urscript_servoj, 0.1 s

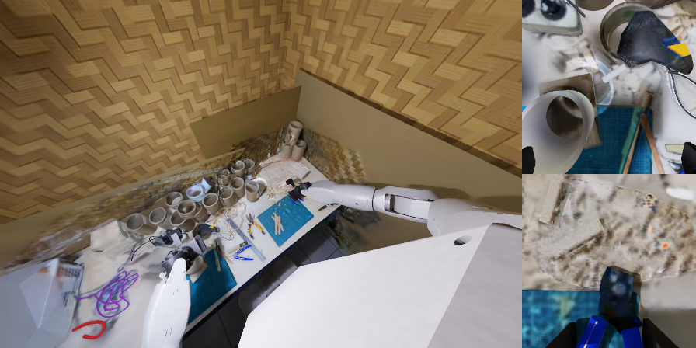R joints 0 -51 38 78 -65 -31 -13, 434 -430 16, 35 2 -94, 4 -100 -1, 39. L joints -9 33 -21 -116 78 54 -59, 442 213 229, 42 0 -91, 0 -100 0, 89. Torso joints -132. Base. Head -35 56. Camera 184 14 944, 46 -33 -82, -58 -81 0
servoj([0.0057, -0.8983, 0.6699, 1.3688, -1.1376, -0.5330, -0.2201]) # right
rq_move(145) # right
servoj([-0.1527, 0.5684, -0.3645, -2.0229, 1.3548, 0.9446, -1.0355]) # left
rq_move(3) # left
set_torso([-0.132])
set_base([0.000, 0.000, 0.0000])
set_head([-0.6144, 0.9696])

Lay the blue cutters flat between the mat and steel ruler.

servoj([0.0176, -0.9061, 0.6623, 1.4038, -1.1517, -0.5457, -0.2696]) # right
rq_move(255) # right
set_base([0.000, 0.000, 0.0001])
set_head([-0.6144, 0.9708])
